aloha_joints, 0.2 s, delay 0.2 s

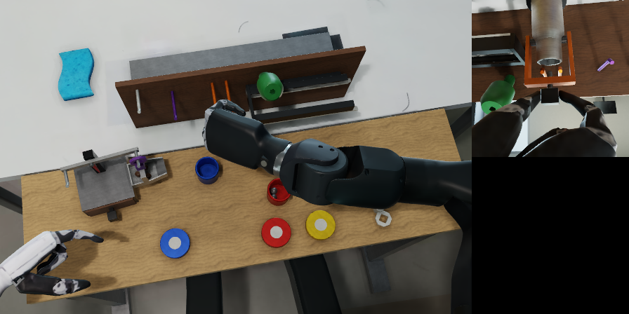R joints -75 -31 67 -8 -66 -5 28, 517 33 202, 80 0 -60, 3 100 4, 19, tips 6 97 171, 8 136 185, -6 95 121, -25 98 124, -43 98 120. L joints -5 55 14 -11 -25 5 -56, 306 284 165, -35 -88 -34, 93 -37 1, 62, tips 4 104 165, 4 186 166, 14 112 108, 34 115 106, 51 120 104. Camera 182 60 1021, 31 -4 -95, -13 -99 0
[-0.080, 0.962, 0.238, -0.193, -0.445, 0.087, -0.973, 0.66, 0.004, 0.104, 0.165, 0.004, 0.186, 0.166, 0.014, 0.112, 0.108, 0.034, 0.115, 0.106, 0.051, 0.120, 0.104, -1.305, -0.548, 1.165, -0.137, -1.149, -0.091, 0.493, 0.21, 0.006, 0.097, 0.171, 0.008, 0.136, 0.185, -0.006, 0.095, 0.121, -0.025, 0.098, 0.124, -0.043, 0.098, 0.120]

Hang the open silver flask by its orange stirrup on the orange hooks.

[-0.082, 0.967, 0.242, -0.191, -0.439, 0.089, -0.968, 0.70, 0.004, 0.104, 0.165, 0.004, 0.186, 0.166, 0.014, 0.112, 0.108, 0.034, 0.115, 0.106, 0.051, 0.120, 0.104, -1.303, -0.523, 1.176, -0.014, -1.176, -0.108, 0.397, 0.00, 0.007, 0.097, 0.172, 0.008, 0.136, 0.185, -0.006, 0.095, 0.121, -0.025, 0.098, 0.124, -0.043, 0.098, 0.120]
